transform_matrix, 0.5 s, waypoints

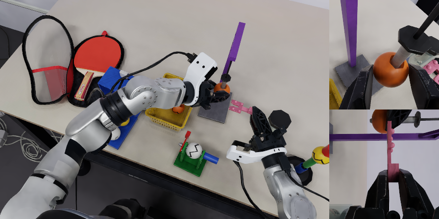R 415 -122 158, 80 60 0, 1 0 100, 12. L 442 -31 152, 67 -57 -47, -50 -82 28, 39. Camera 74 -59 687, 43 21 -88, 44 -90 0
right matrix: -0.605 0.005 0.796 0.415 0.796 0.000 0.605 -0.122 0.003 1.000 -0.004 0.158; gripper: 0.012
left matrix: 0.544 -0.502 0.672 0.442 -0.051 -0.819 -0.571 -0.031 0.838 0.276 -0.471 0.152; gripper: 0.039

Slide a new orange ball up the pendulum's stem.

right matrix: -0.598 0.008 0.801 0.425 0.801 0.009 0.598 -0.116 -0.002 1.000 -0.012 0.153; gripper: 0.000
left matrix: 0.551 -0.498 0.670 0.442 -0.046 -0.819 -0.571 -0.029 0.833 0.284 -0.474 0.178; gripper: 0.033
